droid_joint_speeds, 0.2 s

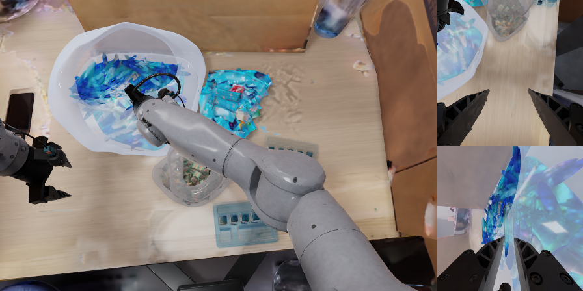R joints -36 -93 13 -46 139 -14 -30, 595 146 80, 64 36 -68, -48 -50 -72, 14. L joints -49 -45 88 -105 -59 3 -38, 349 293 163, 2 -23 -97, -100 -9 1, 70. Camera 94 -31 848, 41 -4 -91, -10 -99 0

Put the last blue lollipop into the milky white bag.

[-0.04, 0.00, -0.01, 0.03, -0.01, 0.04, 0.11, 0.88, 0.00, 0.00, 0.00, 0.00, 0.00, 0.00, 0.00, 0.15]
